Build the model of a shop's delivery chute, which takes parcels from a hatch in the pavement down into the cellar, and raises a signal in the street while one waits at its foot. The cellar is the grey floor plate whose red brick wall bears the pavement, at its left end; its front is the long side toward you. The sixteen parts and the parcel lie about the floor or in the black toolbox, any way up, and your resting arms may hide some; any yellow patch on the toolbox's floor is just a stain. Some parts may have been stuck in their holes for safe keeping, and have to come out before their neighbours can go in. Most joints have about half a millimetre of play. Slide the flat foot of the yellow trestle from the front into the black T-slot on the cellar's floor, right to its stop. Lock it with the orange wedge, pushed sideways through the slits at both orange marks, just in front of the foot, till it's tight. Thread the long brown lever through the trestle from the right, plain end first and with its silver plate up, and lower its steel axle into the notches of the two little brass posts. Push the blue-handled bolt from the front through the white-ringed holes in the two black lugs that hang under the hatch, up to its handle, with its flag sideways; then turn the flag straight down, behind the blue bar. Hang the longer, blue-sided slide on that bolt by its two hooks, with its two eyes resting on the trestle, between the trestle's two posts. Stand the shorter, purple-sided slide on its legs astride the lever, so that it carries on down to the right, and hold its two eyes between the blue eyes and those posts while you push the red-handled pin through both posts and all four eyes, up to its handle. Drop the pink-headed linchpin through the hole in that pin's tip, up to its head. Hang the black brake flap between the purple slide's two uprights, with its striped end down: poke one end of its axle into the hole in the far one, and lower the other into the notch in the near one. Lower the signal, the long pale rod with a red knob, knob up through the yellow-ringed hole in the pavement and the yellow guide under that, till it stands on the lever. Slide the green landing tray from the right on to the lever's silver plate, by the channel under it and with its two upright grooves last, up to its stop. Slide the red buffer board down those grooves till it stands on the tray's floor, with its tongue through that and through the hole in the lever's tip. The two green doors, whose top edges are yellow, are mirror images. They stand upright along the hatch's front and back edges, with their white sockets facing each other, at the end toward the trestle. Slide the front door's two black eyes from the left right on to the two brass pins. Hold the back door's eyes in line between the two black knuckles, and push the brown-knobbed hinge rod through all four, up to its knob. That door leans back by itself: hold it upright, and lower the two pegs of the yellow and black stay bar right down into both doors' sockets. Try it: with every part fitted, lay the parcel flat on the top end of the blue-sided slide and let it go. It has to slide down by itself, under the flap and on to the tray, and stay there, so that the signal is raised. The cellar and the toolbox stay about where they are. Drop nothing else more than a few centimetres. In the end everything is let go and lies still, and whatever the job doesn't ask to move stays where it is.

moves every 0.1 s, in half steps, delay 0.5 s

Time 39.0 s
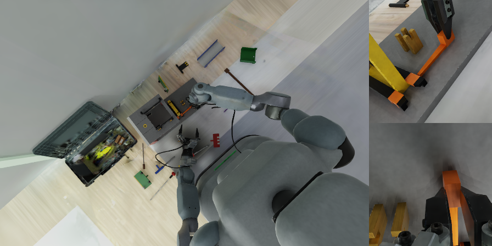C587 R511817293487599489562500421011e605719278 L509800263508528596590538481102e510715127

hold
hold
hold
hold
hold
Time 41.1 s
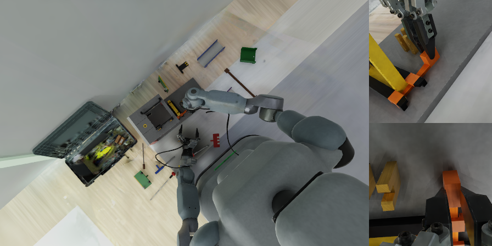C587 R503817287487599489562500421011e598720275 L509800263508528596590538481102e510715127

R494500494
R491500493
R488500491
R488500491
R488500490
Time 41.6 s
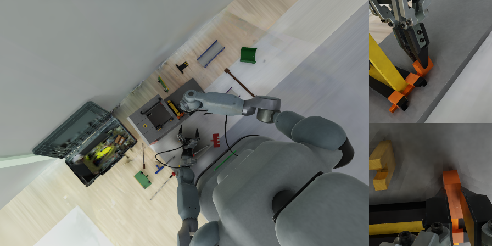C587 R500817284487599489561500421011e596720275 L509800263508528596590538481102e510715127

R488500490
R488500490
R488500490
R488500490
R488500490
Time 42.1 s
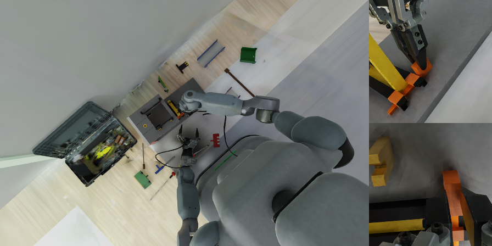C587 R500817284488599490561499421011e595720274 L509800263509528596590538481102e510715127

R488500490
R488500490
R488500490
R488500490
R488498490
R488498490
R488500490
R488500490
R488498490
R491500493
R494500494
R492500495498498501522
R492500495498498501522
R494498496500500500518
R501500497500500500506
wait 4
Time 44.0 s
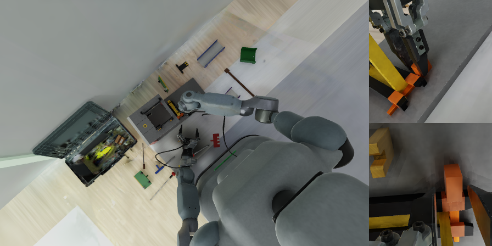C587 R499817283488599489561499421030e594720274 L509800263509528596590538481102e510715127

hold
hold
hold
hold
R501496502
R503490503
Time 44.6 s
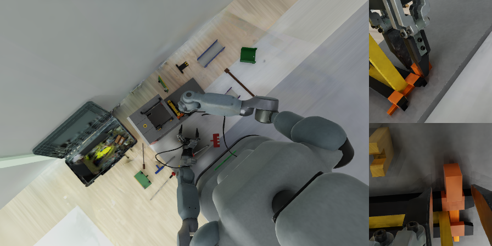C587 R499817283488599489562499421031e595720275 L509800263509528596590538481102e510715127

R508476504
R510464505500502500500
R523454500496506501500
R538448495494510502500
R560448489489516504500
R567448480486520507500e591506469
R573460478486522507500e591508452
R567472474484520508500
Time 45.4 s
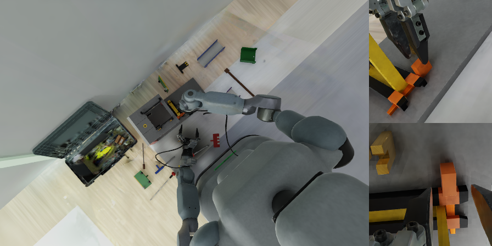C587 R502810283488599488560498420031e600720275 L509800263509528596590538481102e510715127

R568478476483520506500
R541486489492512503500
R541486489492512503500e544500457
R551482484489518506500e555498442
R570482477485522505500
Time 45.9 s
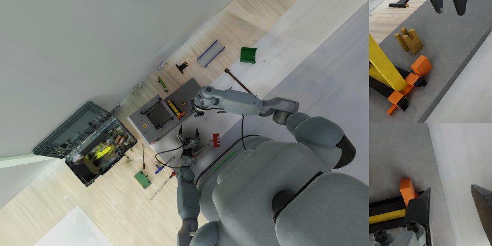C587 R518800278480596479547490412031e618720270 L509800263509528596590538481102e510715127

R546488486491512503500
R543488491492512503500
R551482484487518505500
R572482481485520505500e557480422
R546490492492512503500e531490438
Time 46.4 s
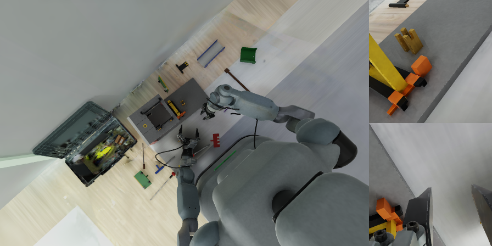C587 R531796273473592472535482408031e633719259 L509800263509528596590538481102e510715127

R545488488492514503500
R554482485489518506500
R572484482486522503500
R574488492490524502500e528474413
R575492503494524500500e518474408
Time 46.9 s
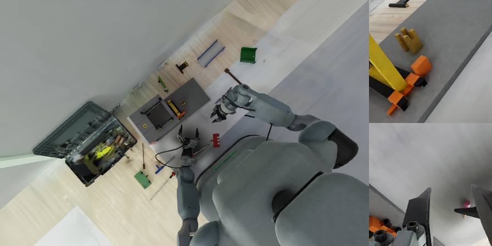C587 R544793270467589467525475406031e646715246 L509800263509528596590538481102e510715127

R563494503494522500500
R561500516499522498500
R563506528503526497500
R556506526502522495500
R553510534506522494500
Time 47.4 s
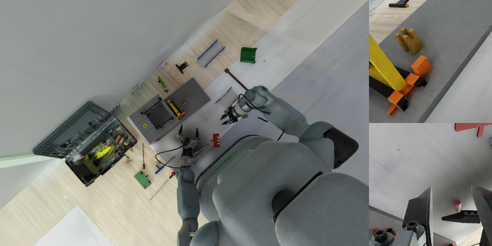C587 R559789267458584466510467406031e653709230 L509800263509528596590538481102e510715127

R552514545510524492500e484496455
R554514542509522490500e478500457
R550514546509524490500
R554516551509526490500
R554516544509524490500
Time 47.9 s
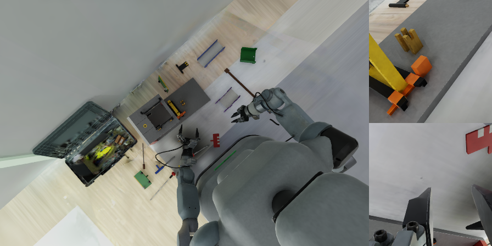C587 R573790273454586477491469405031e655704217 L509800263509528596590538481102e510715127

R556518544509524490500
R557518545509524490500
R556518544507524491500
R556518544507524491500e467512478
R556518548510524492500e461516480
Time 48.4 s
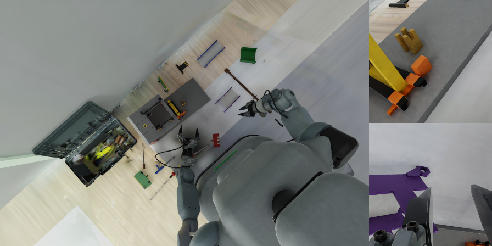C587 R587794285459591495468480407031e651704208 L509800263509528596590538481102e510715127

R549514548510524492500
R550516546510524492500
R547514541508522493500
R542514534506518494500
R528510526504512494500
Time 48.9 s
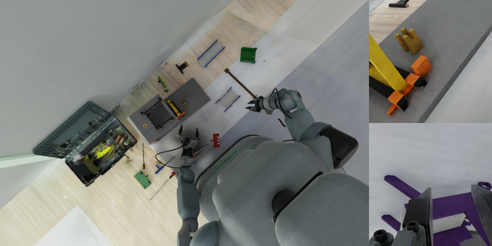C587 R599798295466593509451490414031e646705204 L509800263509528596590538481102e510715127

R522508520503512497500
R521508518503512497500
R521508516503510497500
R516506514503508497500
R514506510502506499500
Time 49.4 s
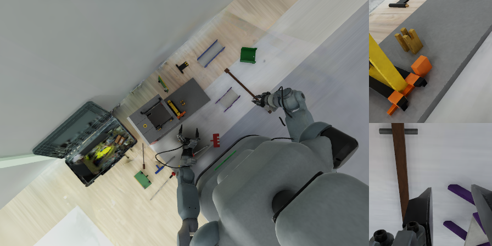C587 R609801304474594520437499422031e641708202 L509800263509528596590538481102e510715127

R511506507502506499500
R512504509
R510504509501504497500
R512504510501506497500
R509504507
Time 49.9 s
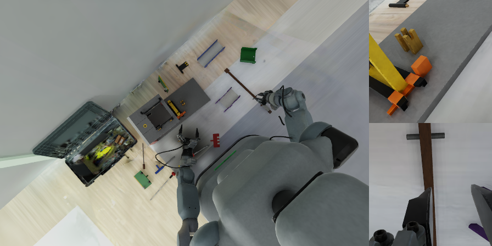C587 R614802308478594525432503427031e638709202 L509800263509528596590538481102e510715127

R505504502
hold
hold
hold
hold
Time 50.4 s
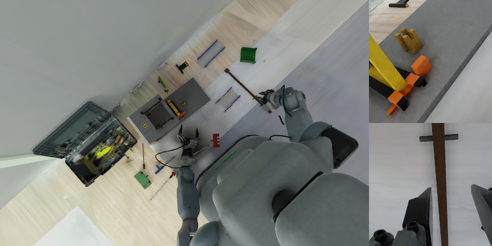C587 R616802310480594526430505429031e637710202 L509800263509528596590538481102e510715127

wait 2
R499510503
R496518506
R490540514499498503500
R487552517498498505500
R491538512
R492532507
R489532510
R488532509499498503500
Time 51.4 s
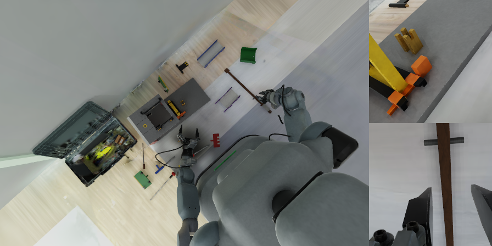C587 R616806312479594526429504429031e636711204 L509800263509528596590538481102e510715127

R492524507
R494520506
R491516505
R492514503
R495512504
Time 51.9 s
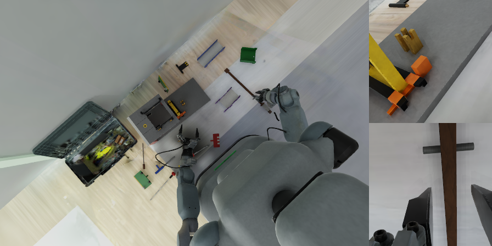C587 R614816314477594525429502429031e633715209 L509800263509528596590538481102e510715127

R495510504
R495510504
R495510504
R496506501
hold
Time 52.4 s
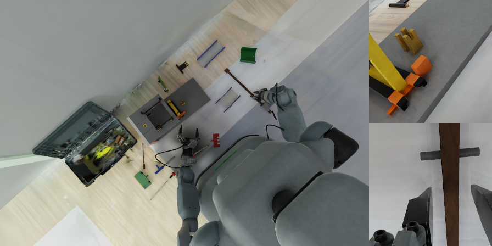C587 R613820315477594525429502429031e632716212 L509800263509528596590538481102e510715127

hold
hold
R498500501500498500468
R498500501500500500468
R500500500500500500479
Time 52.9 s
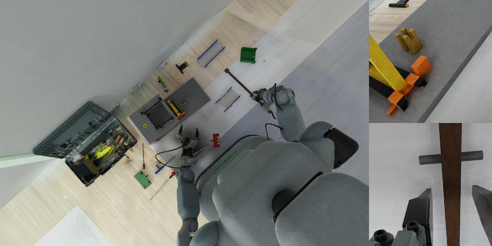C587 R613821316477594525429502429031e632717213 L509800263509528596590538481102e510715127

R498500501500500500488
R498500501500500500488
R498500501500500500488
hold
hold
hold
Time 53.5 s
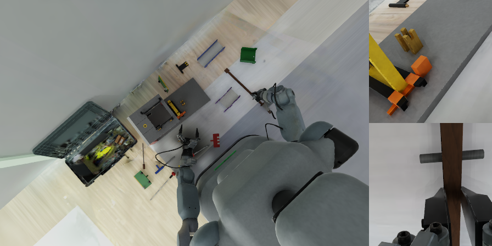C587 R612821316477594525430502429012e632717213 L509800263509528596590538481102e510715127

hold
R500494500
R500490500
R500476500
R499464498
R492446501500492500490
R482434504500488500490
R472432510502482499490
R462434512502478499490
R469450509500482500490 Le486498503
R461456510500478500490 Le484498504
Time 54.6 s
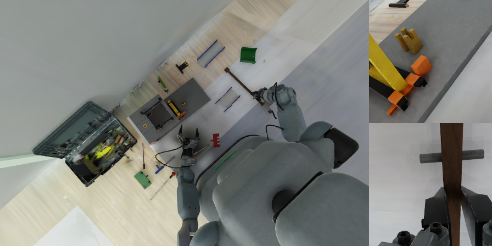C587 R611815315476594524431501428012e634716212 L509800263509528596590538481102e510715127

R451456507500470500490
R453460511501474502490
R449468512501472502490e512504540
R439470514500466500490e511506554
R450474514503474501490
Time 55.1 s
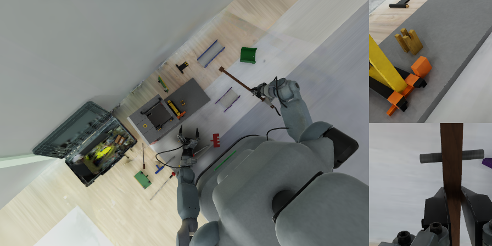C587 R603801318473594520443501418012e641714217 L509800263509528596591538481102e509715127

R450484514503474501490
R439492509498466501490
R426492518500458500490
R428498518500458500490 Le486498503
R427500516498460501490 Le486498503
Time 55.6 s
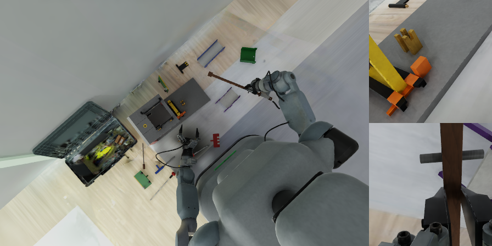C587 R590793321469594513465501406012e646714228 L509800263509528596590538481102e508714127

R430500517500462500490
R428502518500460500490
R428506513498460501490e484490597
R430516517500462500490e478486599
R437524519501462497490
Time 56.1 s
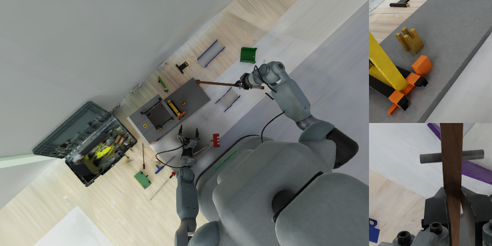C587 R574792324466594501498500400012e646714246 L509800263508528596590538481102e507714128

R458518507497476499490
R461522510498478501490
R453536511500472500490e456494556
R456532507500476500490e461492552 Le489498504
R457530505499478498490 Le486498503
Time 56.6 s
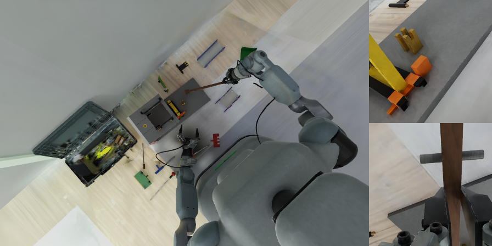C587 R556795328468594490532501405012e640713267 L509800263509528596590538481102e506714128

R449536501499476498490
R456526497498482501490
R457518488498488501490
R450520484500488500490
R432512465498490501490e462504512
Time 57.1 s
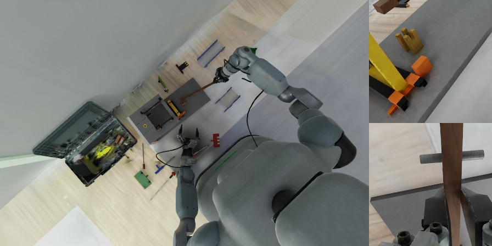C587 R545802330471594484550501414012e630713278 L509800263508528596590538481102e505714128

R438504457e470502506
R465500472
R459500470
R452498466
R456496467
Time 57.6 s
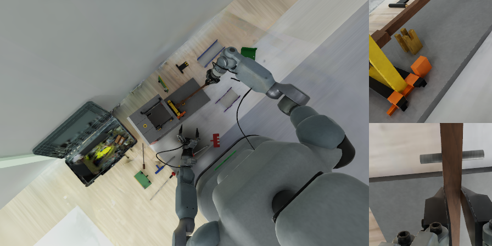C587 R532807326473594479561500421012e619715282 L509800263509528596590538481102e505714128

R458496466 Le487498505
R452500466e480502499 Le487498505
R456496467e484500504
R459496468
R451500465
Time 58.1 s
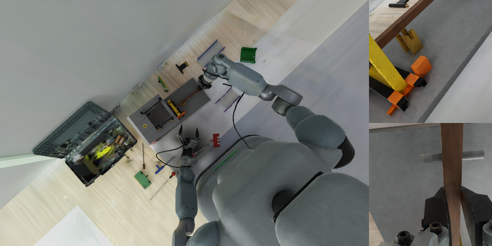C587 R521808317473594478562499421012e613716282 L509800263509528596590538481102e504714128

R456498467
R461500469
R456502467
R460500466
R465500472e482498504
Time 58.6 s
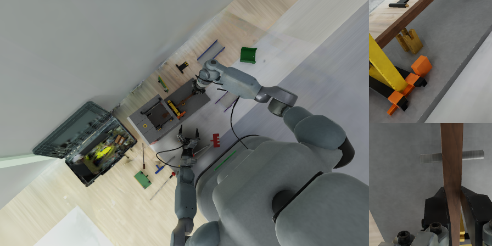C587 R511808310473594479561500421012e608717281 L509800263509528596590538481102e503714128

R468502477e482496509
R467500474
R470502477 Le489500504
R477502483 Le489498504
R479500484
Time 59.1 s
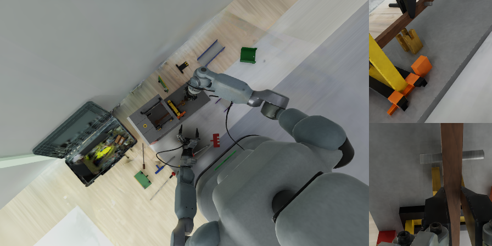C587 R502808303473594479561500421012e601719279 L509800263509528596590538481102e503713128

R483500487
R489500493e497492514
R490502495e500492517
R493502498
R491502493
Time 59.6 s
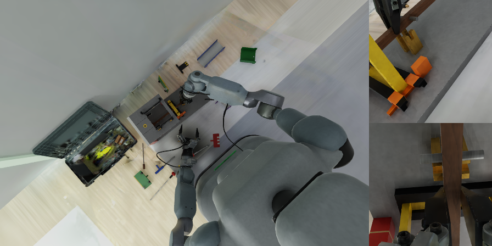C587 R495808297473594479561500421012e597718279 L509800263509528596590538481102e502713128

R488500491
R491500493
R492500496
R495500498
hold
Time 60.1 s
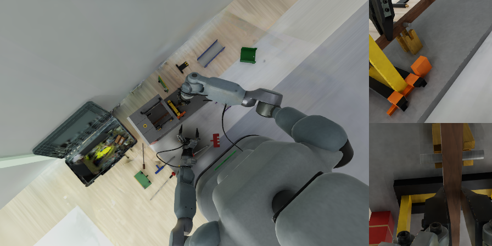C587 R492809296473594479561500421012e595717281 L509800263509528596590538481102e501713128

hold
hold
R499500498
R500502500502500499490
R502504499
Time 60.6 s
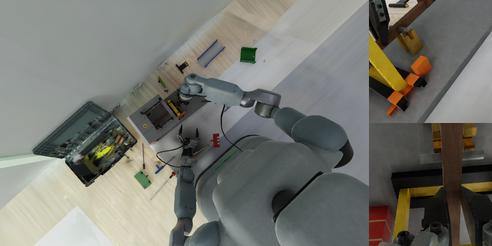C587 R491809295473594479561500421012e594717280 L509800263509528596590538481102e501713128

R501506497
R502508495
R505508492
R507506491
R507504491e510498505
R509504490e511498507
R511504490
R509504490
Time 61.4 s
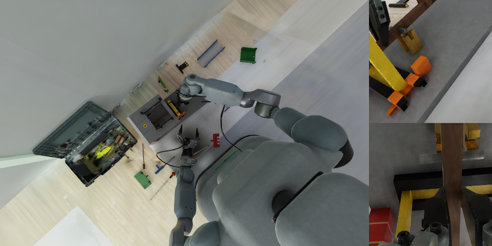C587 R491810295473594480561500421012e594717280 L509800263509528596590538481102e501713128

R509504490
R508506493
R504506494
R503508497
R502508499
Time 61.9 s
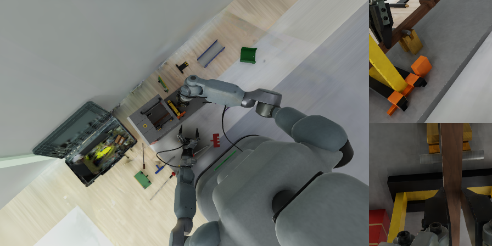C587 R491810294473594480561501421012e595717281 L509800263509528596590538481102e501713128

R503506501
R503504501
R503502503
R505500502
R508500504
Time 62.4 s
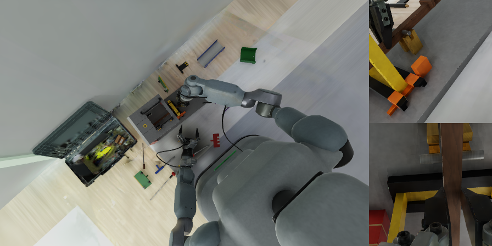C587 R491811294473594480561501421012e595717281 L509800263509528596590538481102e501713128

R508500505
R508502504
R510502505
R508506504
R505508502
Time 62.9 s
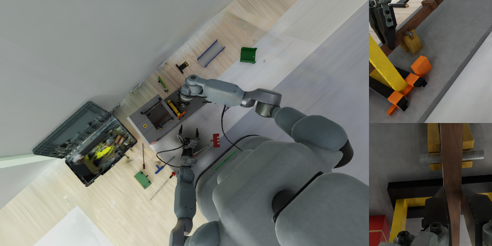C587 R492811295473594480561500421012e595717281 L509800263509528596590538481102e501713128

R503512501
R502514499
R500510500
R500506500
R497504499
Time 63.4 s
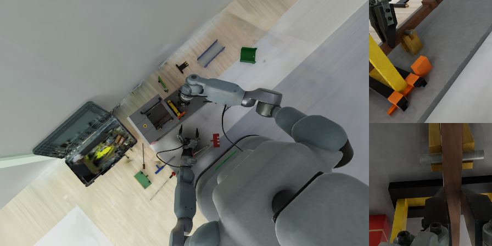C587 R492811295473594479562501421012e595717281 L509800263509528596590538481102e501713128

hold
hold
hold
hold
R499502498500500500522
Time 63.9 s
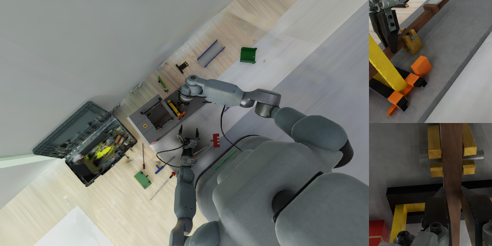C587 R492813295473594479561500421012e594717280 L509800263509528596590538481102e501713128

R499502498500500500522
R501502497500500500519
R503500501500500500506
hold
hold
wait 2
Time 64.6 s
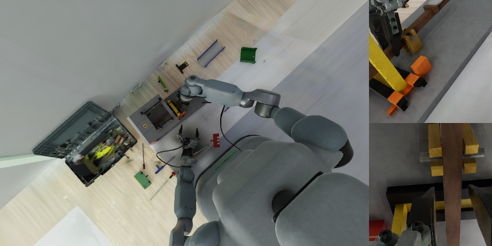C587 R491813295473594480561500421032e593717280 L509800263509528596590538481102e501713128

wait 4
R504492501 L495500493
R505484502 L491502486498502501500
R507464508 L478502470494506500492
R510450511 L470502458489508500492
R509452514 L459502447487508500485
R505460509 L461500444487510498489
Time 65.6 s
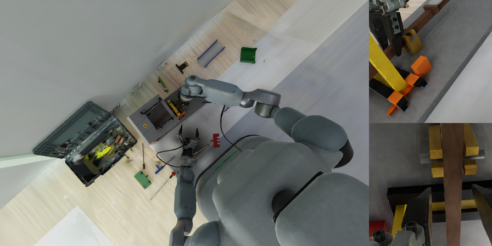C587 R492813295473594479562500421032e594717281 L509800263509528596590538481102e500712127

R504470505 L465500451487510498493
R501484502 L461500452487510500487
R501496502 L463500450487510500489
L454500444487510500492
L457500445487510498487
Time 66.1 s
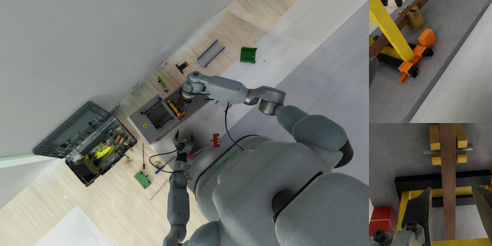C587 R495804297474594479561500421032e598716283 L501801252515537592589535471087e493706123

L455500446487510498489e475466484
L456500448487510500492e479468484
L454500444485510501487
L455504440485510499489
L454502444487510500492
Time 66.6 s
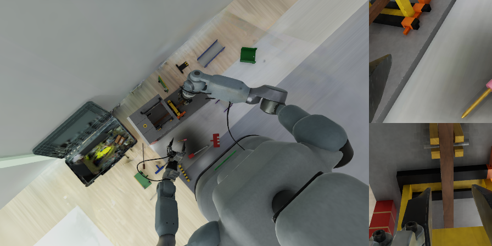C587 R495802297473594479562500421032e600716284 L491802238523548584586530459071e483696117

L454502444487510500489
L454504442485510499490
L452504443485510499493
L454504442485510501493e489484498
L453504440485510501494e492488496
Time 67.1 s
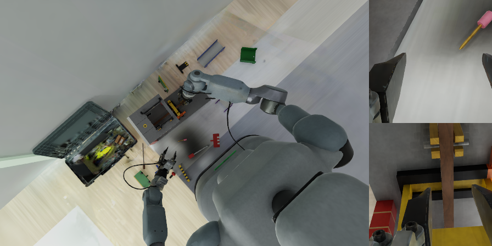C587 R495802297473594479561500421032e600716284 L480803223531558575582523448054e476688115

L454504442485508499500
L451504441485508499500
L450502444487510500500
L451504441487510500500
L454506442485510499500
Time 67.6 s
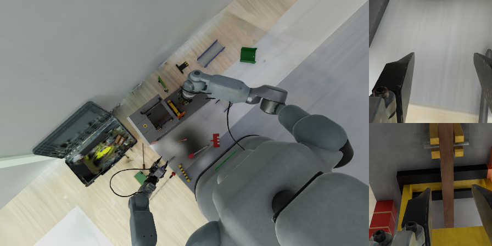C587 R495802297473594479561500421032e600716284 L469804209538567564577515438040e471682114

L457504445485508499500
L461502457489506500500
L474502469494504500500e501508504
L481502477494504500500e505510502
L486502479496504499500
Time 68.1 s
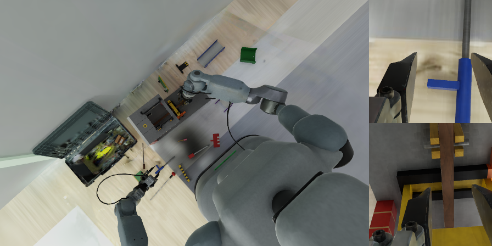C587 R495802297473594479561500421032e600716284 L458805193544574551571505430039e468680116

L484502480496504499500
L486502484
L490502489498502501500
L494502489496502499500
L497502491
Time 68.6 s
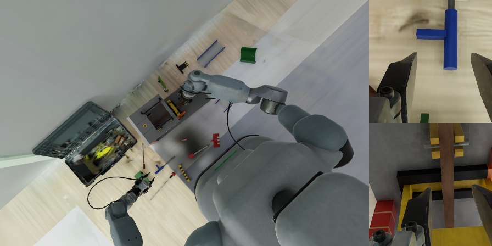C587 R495802297473594479561500421032e600716284 L452805185546578543568500427039e467681118

L495502491
L496502489497502499500
L497502491
hold
hold
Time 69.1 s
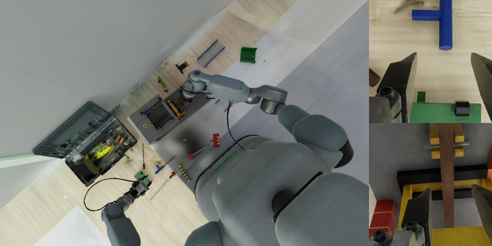C587 R495802297473594479561500421032e600716284 L448805182547579540567498426039e466681119

L504502501
L504502501
hold
hold
hold
